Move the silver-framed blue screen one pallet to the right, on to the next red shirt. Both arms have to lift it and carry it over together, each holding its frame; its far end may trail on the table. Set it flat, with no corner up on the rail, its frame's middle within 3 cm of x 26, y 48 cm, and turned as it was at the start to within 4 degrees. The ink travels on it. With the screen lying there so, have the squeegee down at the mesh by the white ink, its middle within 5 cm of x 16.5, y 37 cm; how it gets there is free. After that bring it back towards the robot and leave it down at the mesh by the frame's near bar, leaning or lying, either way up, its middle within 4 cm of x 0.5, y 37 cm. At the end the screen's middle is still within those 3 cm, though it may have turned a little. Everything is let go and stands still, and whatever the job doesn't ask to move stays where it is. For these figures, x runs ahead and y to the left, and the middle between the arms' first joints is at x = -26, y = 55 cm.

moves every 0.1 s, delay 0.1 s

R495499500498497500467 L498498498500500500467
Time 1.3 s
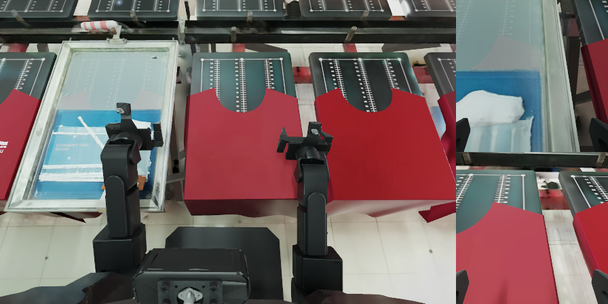C569 R555656328505537593600497496099e563667212 L435654331499559581600501500099e424667226

R489498502496493500467 L496497497499500500467
R480495503494488500481 L492493494499500500480
R476490505494485500500 L487488492
R474483509495485500500 L481486492500500501500
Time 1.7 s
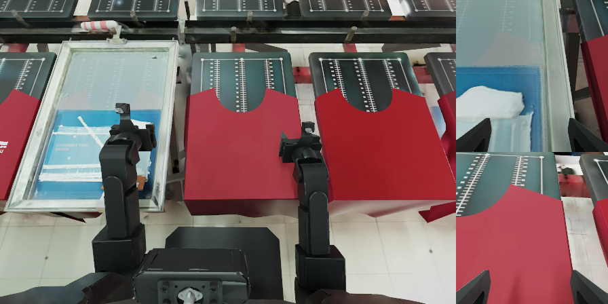C569 R549660327493547588600499509065e565666214 L434653330500561579600500500064e423667226

R473485508494485500500 L480488491498500501500
R469486508493484501500 L479489493498500501500
R469489508492485501500 L478487494499500501500
R468490509492486501500 L474488496498500501500
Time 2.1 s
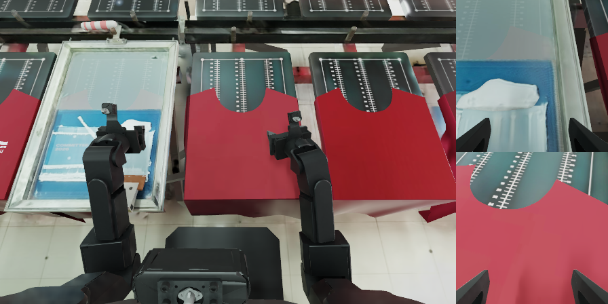C569 R534656328471558576594504533066e570664225 L427650326500565576600500500064e416665226

R467495508490486501500 L473487498498500501500e469489504
R464497508489487502500 L469486501498499502500e464486506
R463496509489489502500 L468487503497500502500
R471496508493493503500 L477490504
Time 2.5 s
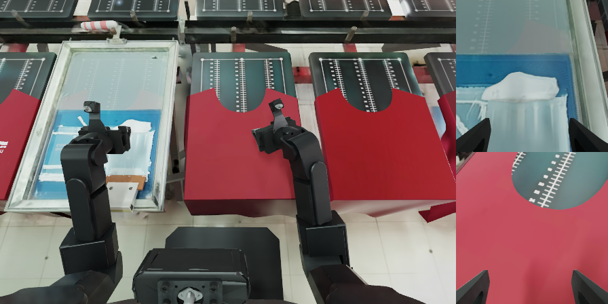C569 R522655329458570558587511548066e569662237 L417647324500569572600500500064e406661226

R469496507493494504500e499491529 L474494506498499501500
R466500505489493503500e501488533 L471498506495500500500e464480505
R469498507492492500500 L466496508495499501500e459476505
R471498509491495502500 L463496509495500504500
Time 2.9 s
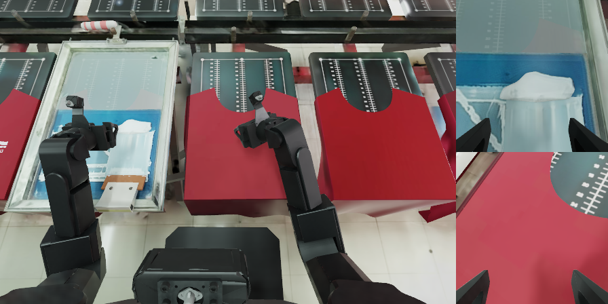C569 R510655330451574546582521554066e567660248 L406645325499572569600501501064e396656228

R463502505488496503500e489490530 L468500511494500500500
R457500506489496504500e490487534 L463502511493499499500e466472507
R464499507491497502500 L456500513494498501500e459466505
R466502506489499502500 L454502512493499504500
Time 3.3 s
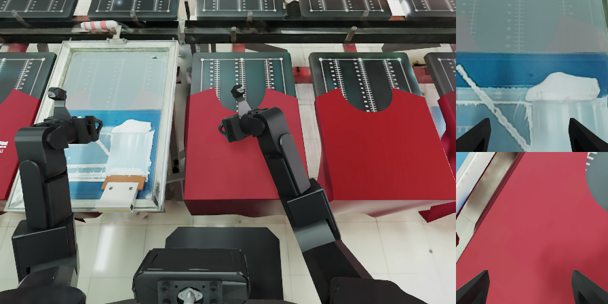C569 R498657332446578532579533552066e563656258 L394646329499578563600501500064e384647230

R460502504489499503500e482489526 L462506513493500500500
R474499505494500502500e498486524 L476505509496499499500e479477504
R480499506496500500500 L472504508496498500500e475472502
R479503505492503501500 L467506508494501502500
